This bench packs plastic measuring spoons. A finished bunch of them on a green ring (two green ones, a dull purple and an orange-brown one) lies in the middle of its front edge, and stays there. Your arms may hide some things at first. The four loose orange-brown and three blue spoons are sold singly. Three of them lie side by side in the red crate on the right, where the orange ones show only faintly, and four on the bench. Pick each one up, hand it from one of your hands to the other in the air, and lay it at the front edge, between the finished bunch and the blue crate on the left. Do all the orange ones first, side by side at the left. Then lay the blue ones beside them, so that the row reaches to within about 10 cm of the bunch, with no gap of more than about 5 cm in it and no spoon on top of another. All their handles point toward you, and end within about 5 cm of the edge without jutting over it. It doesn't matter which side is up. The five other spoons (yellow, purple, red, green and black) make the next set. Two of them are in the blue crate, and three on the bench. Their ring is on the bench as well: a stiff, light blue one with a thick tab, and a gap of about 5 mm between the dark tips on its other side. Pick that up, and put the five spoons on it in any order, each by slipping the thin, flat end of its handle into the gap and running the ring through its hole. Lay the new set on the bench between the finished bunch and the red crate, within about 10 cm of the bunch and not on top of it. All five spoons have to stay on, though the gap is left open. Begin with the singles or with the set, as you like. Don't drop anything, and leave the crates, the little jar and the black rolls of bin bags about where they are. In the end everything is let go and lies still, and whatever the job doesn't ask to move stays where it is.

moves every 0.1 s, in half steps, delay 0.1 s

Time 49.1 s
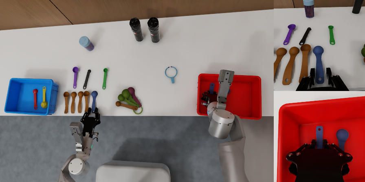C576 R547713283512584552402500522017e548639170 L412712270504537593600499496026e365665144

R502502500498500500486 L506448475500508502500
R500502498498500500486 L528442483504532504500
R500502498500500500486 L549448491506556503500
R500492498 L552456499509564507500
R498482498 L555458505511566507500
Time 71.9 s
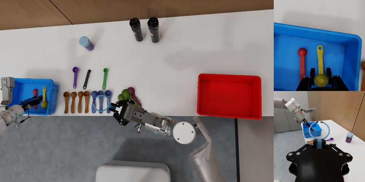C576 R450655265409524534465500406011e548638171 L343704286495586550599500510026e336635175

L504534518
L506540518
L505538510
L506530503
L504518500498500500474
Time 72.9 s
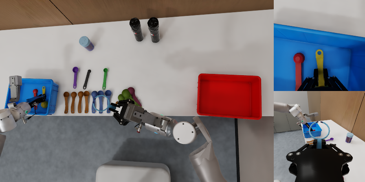C576 R450655265409524534465500406011e548638171 L343713289495587550599500510012e340636179

L504492498
L506482497500502500490
L506450499506502501490
L506426497508502501490
L531406493520508504490
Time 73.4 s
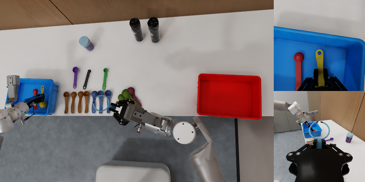C576 R450655265409524534465500406011e548638171 L345705289495585552600500509012e337635174

L549396487533514509490
L578414474545520512490e450486423
L593432469556524515490e458486422
L606456457556528519490
L610466455556526517490
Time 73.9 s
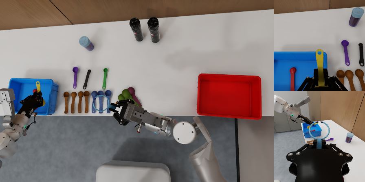C576 R450655265409524534465500406011e548638171 L365680286498551586599512495012e328634160

L610468455556526515490
L610468457558528514490
L610468459558526514490
L607470463556524515490
L607468465556524513490
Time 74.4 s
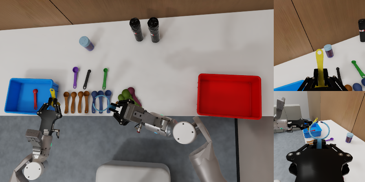C576 R450655265409524534465500406011e548638171 L390668277515502599594532485012e331640154

L605464467558524514490
L604468472560524514490
L602476474558524514490
L589508485547520511490
L574534497537514508490e597546547
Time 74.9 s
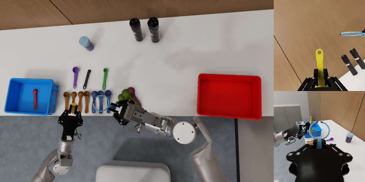C576 R450655265409524534465500406011e548638171 L417659268539455580585552488012e345651160

L560520518521506506490e576530539
L548492537506500501490
L531476533
L520480522
L509490511
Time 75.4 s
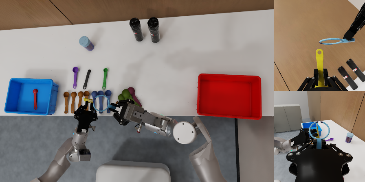C576 R450655265409524534465500406011e548638171 L430660271545446571582556491012e359657168

L505494506
L502498504
hold
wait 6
L502496498
L506494497500502502490
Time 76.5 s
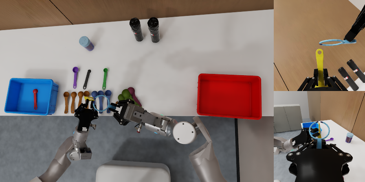C576 R450655265409524534465500406011e548638171 L431659273545446571582556491012e360657169

L506496497
L500498500
L502496500
L502494498
L504492498
